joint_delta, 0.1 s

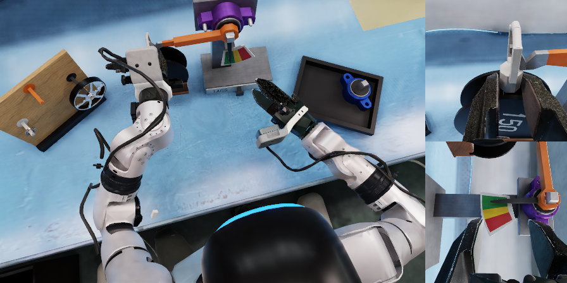R joints -6 -55 16 -23 -41 -3 -4, 325 -112 171, 84 55 1, -1 0 100, 41. L joints -53 24 -14 -15 -63 53 51, 419 81 218, 96 -9 -26, -9 -100 1, 18. Camera 80 40 720, 27 -6 -96, -23 -97 0

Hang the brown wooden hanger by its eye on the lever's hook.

R500500500500500500500501 L509477468505531478507482
